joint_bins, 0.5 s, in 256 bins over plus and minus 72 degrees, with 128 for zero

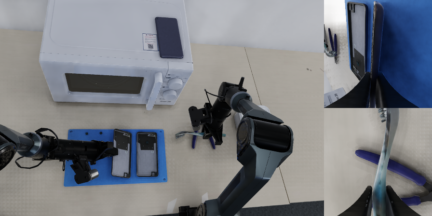R joints -12 112 -63 0 59 -103, 279 -369 44, -24 3 -97, 97 -1 -24, 14. L joints -38 121 -40 55 -49 81, 221 -43 41, 8 -84 -54, 4 55 -84, 6. Camera -5 -10 867, 41 -22 -88, -8 -98 21

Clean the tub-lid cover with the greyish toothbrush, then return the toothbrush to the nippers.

128 132 129 128 123 129 0 128 128 128 128 128 128 0
